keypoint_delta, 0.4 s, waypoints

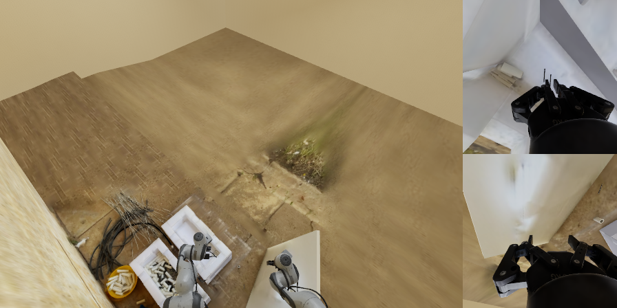R 330 1809 419, 0 99 17, -100 0 1, 88. L -224 1927 542, 1 100 0, -100 1 4, 17. Camera 2026, 0 78 63, 100 0 0

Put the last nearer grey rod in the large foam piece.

R500500500496500500505500500 L551376466495500501504500500
